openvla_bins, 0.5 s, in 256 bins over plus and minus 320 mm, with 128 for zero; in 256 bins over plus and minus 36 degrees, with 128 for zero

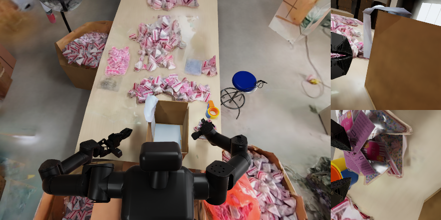R 323 114 1573, 15 -6 99, -57 -82 4, 52. L -241 140 1378, 67 -43 61, -2 81 59, 0. Camera 1546, 1 -46 -89

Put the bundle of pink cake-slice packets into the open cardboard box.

128 128 131 128 128 128 137 128 128 128 128 128 128 0
